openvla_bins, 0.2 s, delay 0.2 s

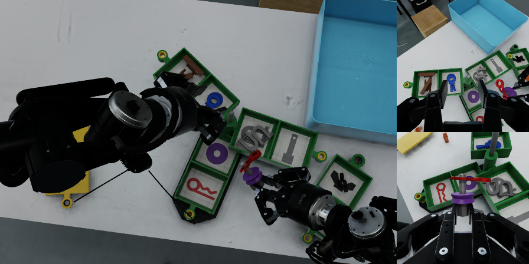R 123 104 904, -56 -21 80, 67 -67 30, 21. L 22 -54 780, 47 -18 86, 64 75 -19, 50. Camera 1019, 0 -25 -97

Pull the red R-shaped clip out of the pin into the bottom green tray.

122 115 124 146 115 136 0 137 122 126 129 129 126 147
